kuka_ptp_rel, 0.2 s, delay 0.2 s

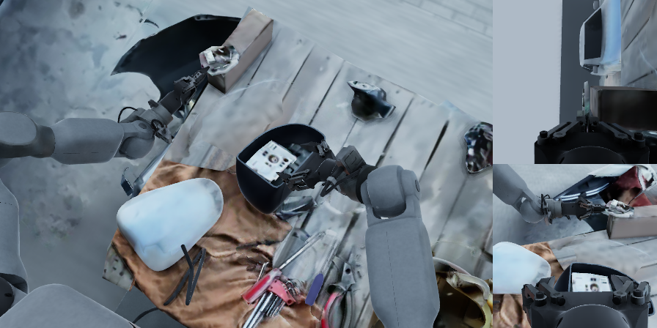R joints 61 39 -99 84 76 -19 -55, 561 -113 283, 15 69 -71, 98 -21 -1, 89. L joints 159 50 -81 -75 -20 18 -47, 749 225 138, 97 -24 0, 0 0 -100, 5. Camera 157 -214 1370, 30 16 -94, 47 -88 0

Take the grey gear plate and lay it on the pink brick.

R: GRIP(89.4)
L: PTP_REL {A1 -0.63, A2 0.90, A3 2.04, A4 0.29, A5 -1.98, A6 -0.40, A7 -1.36}
L: GRIP(0.0)
